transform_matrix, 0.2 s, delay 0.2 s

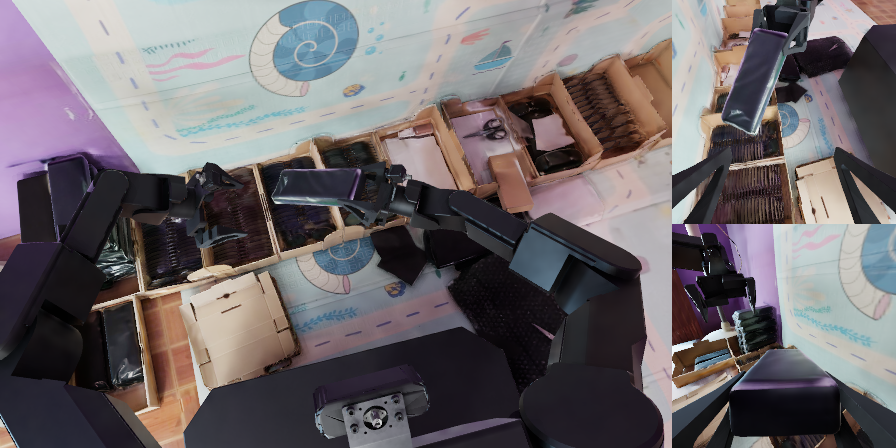R 495 -91 315, 50 87 -1, 86 -50 -8, 70. L 485 123 343, -8 -82 -57, -100 10 0, 96. Camera 96 30 1182, 35 -9 -93, -24 -97 0
right matrix: 0.074 0.863 0.499 0.495 -0.026 -0.499 0.866 -0.091 0.997 -0.077 -0.014 0.315; gripper: 0.070
left matrix: -0.058 -0.995 -0.078 0.485 -0.570 0.097 -0.816 0.123 0.820 -0.003 -0.573 0.343; gripper: 0.096

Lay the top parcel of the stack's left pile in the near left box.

right matrix: 0.012 0.970 0.241 0.481 -0.013 -0.241 0.970 -0.041 1.000 -0.014 0.009 0.327; gripper: 0.029
left matrix: -0.057 -0.995 -0.076 0.485 -0.569 0.095 -0.817 0.123 0.820 -0.004 -0.572 0.343
